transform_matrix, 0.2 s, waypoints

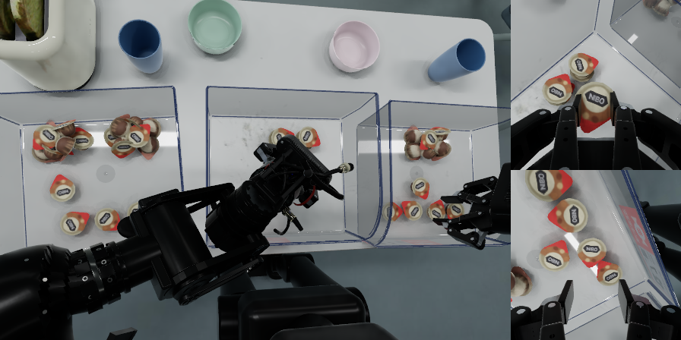R 252 -292 117, -1 20 -98, -84 53 12, 49. L 355 14 112, 31 -51 -80, -75 -65 12, 33. Camera 302 195 709, 7 -16 -98, -3 -99 16
right matrix: -0.546 -0.837 -0.014 0.252 -0.822 0.533 0.198 -0.292 -0.158 0.120 -0.980 0.117; gripper: 0.049
left matrix: 0.586 -0.746 0.315 0.355 -0.557 -0.654 -0.512 0.014 0.588 0.125 -0.799 0.112; gripper: 0.033

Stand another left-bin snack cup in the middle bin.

right matrix: -0.586 -0.810 -0.023 0.235 -0.803 0.576 0.154 -0.331 -0.111 0.109 -0.988 0.086; gripper: 0.050
left matrix: 0.566 -0.770 0.294 0.348 -0.594 -0.628 -0.502 -0.031 0.571 0.110 -0.813 0.066; gripper: 0.023
